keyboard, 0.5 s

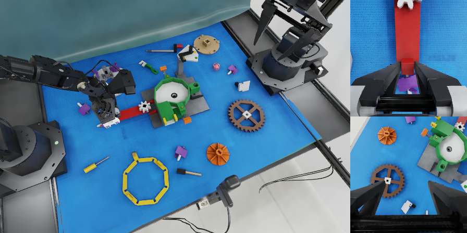R 246 353 382, -44 81 -38, -75 -10 65, 64. L -188 605 323, 22 97 7, 36 -1 -93, 17. Camera 646, 2 89 46, 100 -2 0

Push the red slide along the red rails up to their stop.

L> d2 f4 w1 x17
